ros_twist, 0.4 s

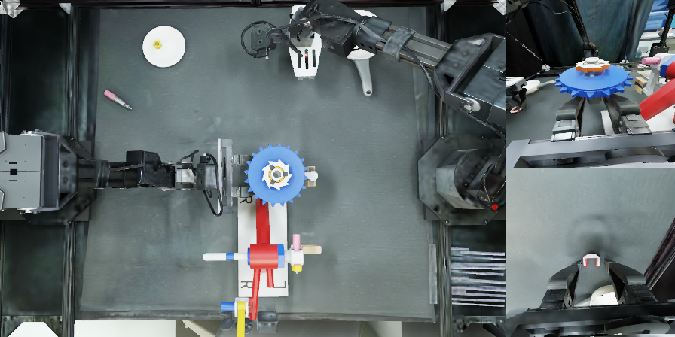R 286 -111 13, 1 -1 -100, 100 1 1, 44. L 6 -35 105, 0 -100 0, -100 0 0, 28. Camera -21 -3 832, 6 1 -100, 0 -100 -1

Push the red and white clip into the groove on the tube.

right_twist: {linear: {x: 0.001, y: -0.001, z: 0.000}, angular: {x: 0.00, y: 0.01, z: -0.01}}
right_gripper: {position: 0.031}
left_twist: {linear: {x: 0.000, y: 0.000, z: 0.000}, angular: {x: 0.00, y: 0.00, z: 0.00}}
left_gripper: {position: 0.000}
